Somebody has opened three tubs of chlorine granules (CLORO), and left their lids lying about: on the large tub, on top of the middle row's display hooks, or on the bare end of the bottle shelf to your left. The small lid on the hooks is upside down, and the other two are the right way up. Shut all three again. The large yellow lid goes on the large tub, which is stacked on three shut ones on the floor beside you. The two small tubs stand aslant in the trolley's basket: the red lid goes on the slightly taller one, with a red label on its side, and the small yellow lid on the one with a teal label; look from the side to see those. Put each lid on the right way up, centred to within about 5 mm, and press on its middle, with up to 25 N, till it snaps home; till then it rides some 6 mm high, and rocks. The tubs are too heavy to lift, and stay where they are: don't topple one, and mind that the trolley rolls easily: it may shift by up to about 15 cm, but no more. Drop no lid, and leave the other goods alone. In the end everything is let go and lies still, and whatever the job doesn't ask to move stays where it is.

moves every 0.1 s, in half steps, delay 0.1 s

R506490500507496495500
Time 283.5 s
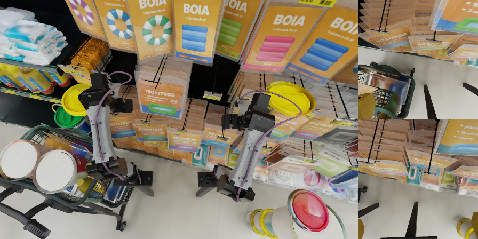C561 R566674344499588547600500502094 L428676364502590544600499498095

R511478500514492492500
R523448497532478477495
R528418495546468464495
R527392498557454449493
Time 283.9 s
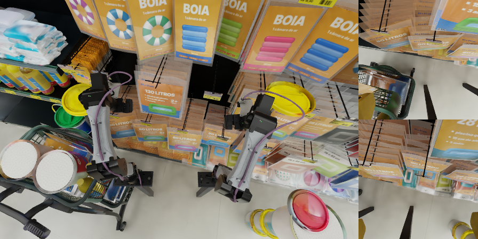C561 R569671344503585552600495504091 L428676364502590544600499498095

R520378503560442439495
R514380514555436433494
R508384520551432428500
R513394523543436420494
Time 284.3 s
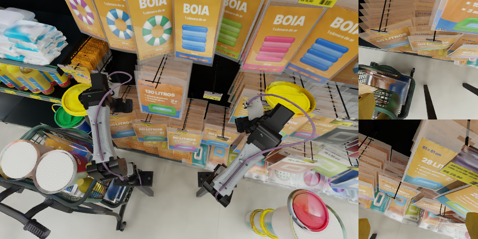C561 R576654342514565575592463515083 L428676364502590544600499498095

R520400518540444413495
R540410503534460407493
R555414491529474402500
R564418472519488397494
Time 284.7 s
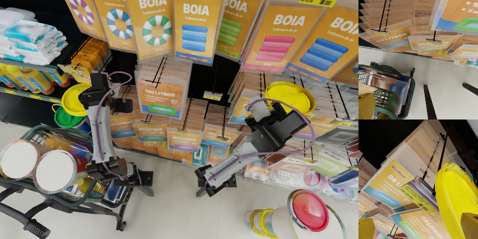C561 R583640342523545586566427520074 L428676364502590544600499498095

R567424462512496396500
R560432463504498403495
R553440466499496412500
R530450479496492431500
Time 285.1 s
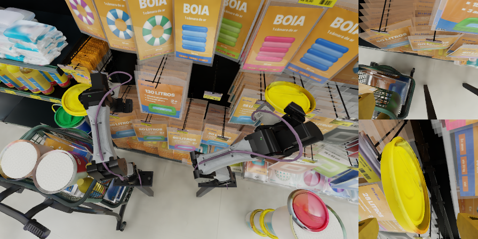C561 R596631334545525586527405514068 L428676364502590544600499498095

R514460488495492446500
R499474498497490467500
R493484503499490481500
R491492504500494489500
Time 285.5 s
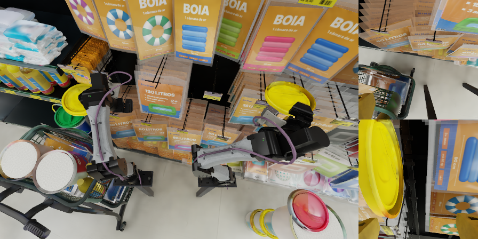C561 R599626331549515586502401516067 L428676364502590544600499498095

R493496503500494494500
R493498503
R493498503
R494500500
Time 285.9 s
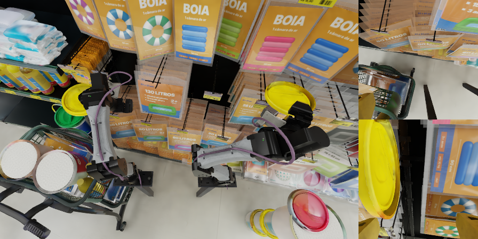C561 R599625332548514586499401517067 L428676364502590544600499498095

hold
hold
hold
hold
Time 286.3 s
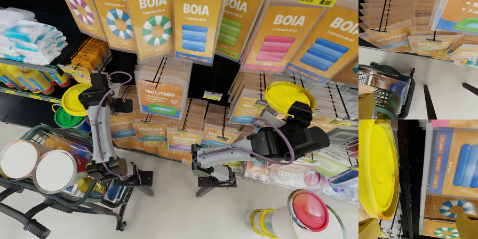C561 R598625332547513587498401517067 L428676364502590544600499498095

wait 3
R503512503
R504522505
R511548511
R517564515
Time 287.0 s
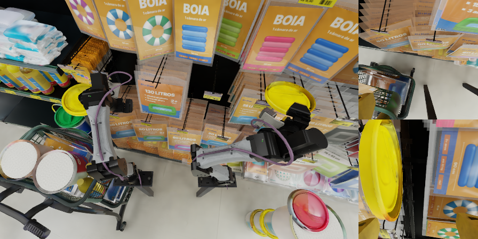C561 R598628332547514587499401517067 L428676364502590544600499498095

R524566527
R533552534500506494500
R542522546503508490494
R549502551503510490494
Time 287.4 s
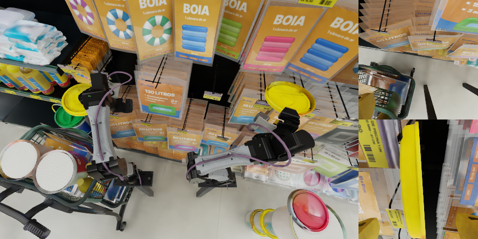C561 R600642337543517589502402518066 L428676364502590544600499498095

R548486543504512490500
R548484533505514491500
R541490516505514496493
R529488508505512496493
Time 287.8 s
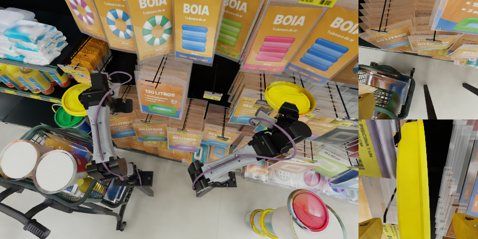C561 R604643344544516589499402518060 L428676364502590544600499498095

R521488504503508497487
R515488505503506497490
R510490504504504499473
R508490503504504499478
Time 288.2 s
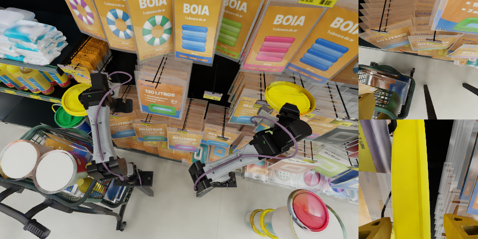C561 R606643345546515587499402518040 L428676364502590544600499498095

R507490501504504499465
R506490500504504499476
R504492500502502499480
R504492499502502499480
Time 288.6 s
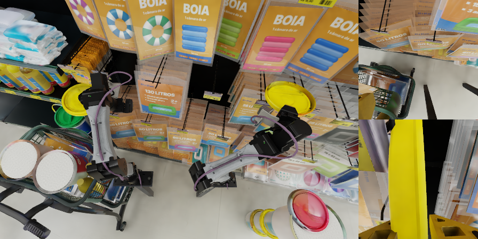C561 R606643345547515587499402517021 L428676364502590544600499498095

R502484495502502499480
R498476490
R495468487
R492462486
R492466490
R492472497502498495490
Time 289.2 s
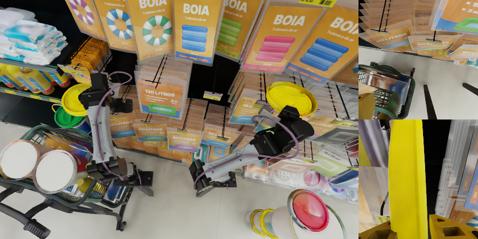C561 R606641343548516586501402517021 L428676364502590544600499498095

R493480499502498495490
R496480500502498495490
R496478500501498493490
R496478500501498493490
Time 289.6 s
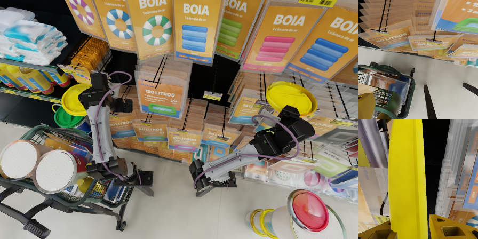C561 R606641343547516587501402517021 L428676364502590544600499498095

R497480499501500493490
R497486499
R500492500
R500494500
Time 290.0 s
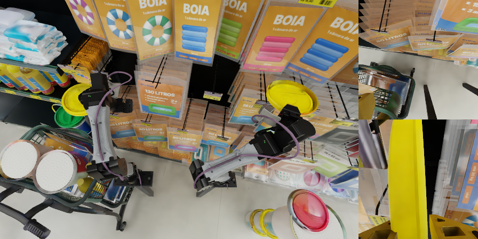C561 R605639343547515587499401517021 L428676364502590544600499498095

R500496500
hold
hold
R494498485506500498490
R487496473510500498490
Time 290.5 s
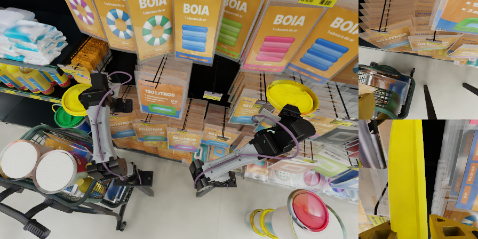C561 R605638343547514587499401517021 L428676364502590544600499498095

R481502443518506501490
R469508424525508503490
R491510409531526503490
R516510407535540501490
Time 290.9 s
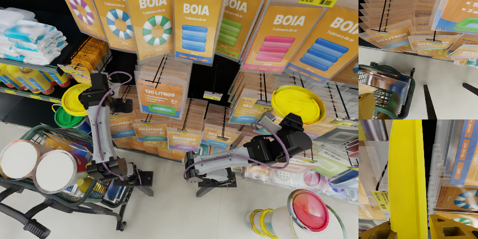C561 R605638331558506582497400509021 L428676364502590544600499498095

R533504405543550495490
R546502395551560492490
R529478413562548483490
R512452435569534474490
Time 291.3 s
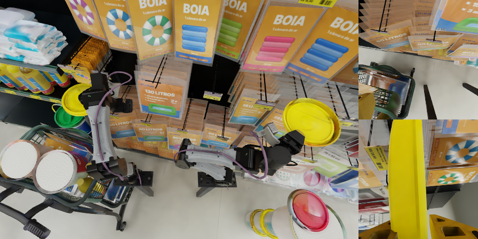C561 R608641317575492565494400495021 L428676364502590544600499498095

R485430480575504467490
R462416513580480463490
R437408542579456466490
R425408550576444469490
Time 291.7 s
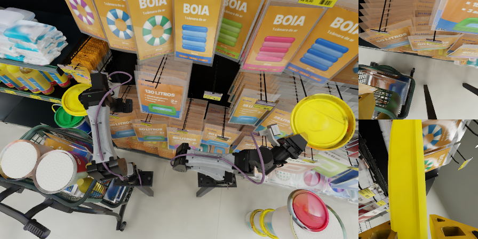C561 R607634315574461556482410461021 L428676364502590544600499498095

R413414546571434478490 L503492501508504503500
R413426541565430485490 L503482503516508507500
R417440534561424495490 L509456505535516518500
R419450530554422500490 L513428506555524530500
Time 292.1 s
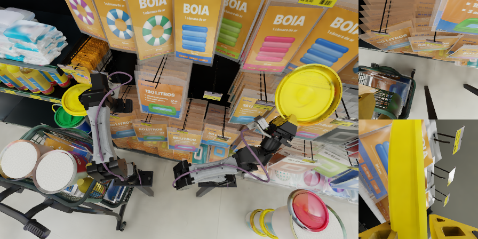C561 R591620325541434563492428431021 L428676365502589546600500496095

R419456520550420506490 L520404507571530538494
R417458514544418508490 L519388510580532543494
R418460505539416510490 L517382515584530548493
R418458499535414512490 L518380519585528550500
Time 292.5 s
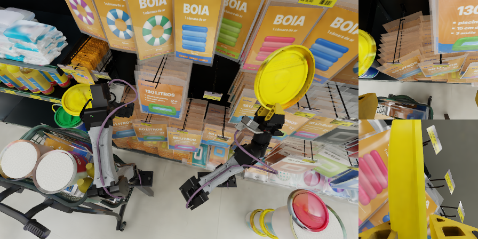C561 R573612330508420559524444421021 L432664362498570572597519484089

R418454490529412512490 L520374518587526551495
R417448486525410514490 L523366514589524550500
R422446482517410515490 L525358509592522551495
R427446484507408517490 L530352501594520552500
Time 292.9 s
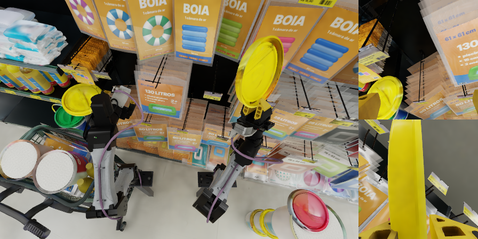C561 R559606328483413546556453432021 L436653363498541591588543482085

R437446493493410520490 L533350491596518552495
R442446506482408520490 L537348479596514552500
R447448524467410520490 L540346465600510550495
R450450546451412518490 L543344450604508549500
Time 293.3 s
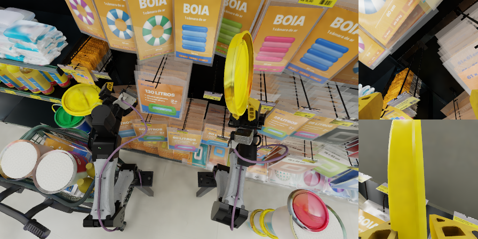C561 R542594318463410521585457469021 L443636362507497600571570497079

R449454566437414515490 L540352434605504546495
R441458578426416510490 L540356422606500544500
R434466589418420505490 L544362405607498541495
R425474597412422501490 L547368393608498538500
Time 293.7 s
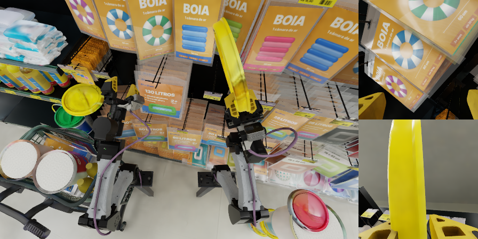C561 R533581315456411514589459517021 L450620357517458589554579527074

R416484603406426497490 L545380383610494533495
R409492606403428494490 L544392379609492529500
R402502611397434492490 L539416387600488524495
R396512611394438489490 L532434392590486520500
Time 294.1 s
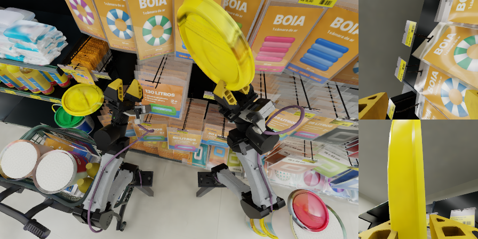C561 R523571319447417519571469563021 L459605344529425559542565563069

R388524612389446487490 L521454407572486512500
R383536612387450483490 L511468425555488508500
R388550608391462481490 L504482451534492504500
R397564602397470481490 L501492476518494501500
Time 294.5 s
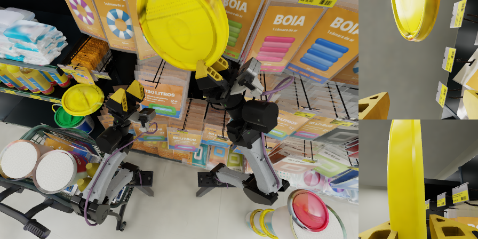C561 R508566329435431531544499590021 L463597332533411531536542583067

R419568582415480482490 L501500493507496501500
R441564563433488484490 L503502503
R463558547452496487490 L504504509
R487536520472498494490 L504506511
